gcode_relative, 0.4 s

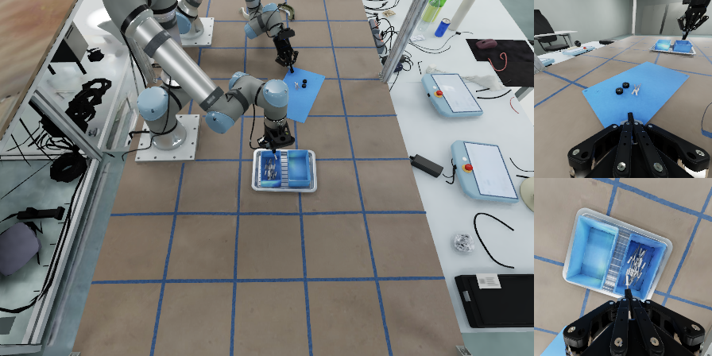R 450 -492 86, -1 0 -100, -95 -30 1, 2. L 554 42 16, 36 -75 -56, -90 -43 0, 0. Camera 419 -1112 993, 0 48 -88, 100 -1 0

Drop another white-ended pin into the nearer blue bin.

T1 G91 G1 X0.6 Y0.9 Z0.2 A0.0 B-0.4 C0.3 S0.0
T2 G91 G1 X-0.9 Y0.8 Z-2.0 A0.2 B0.3 C0.1 S0.0
